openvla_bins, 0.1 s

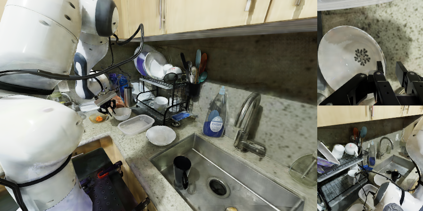R -337 60 897, 27 76 59, -71 57 -42, 26. Camera 507, 2 -91 -41

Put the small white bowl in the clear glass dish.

128 130 129 128 128 127 75
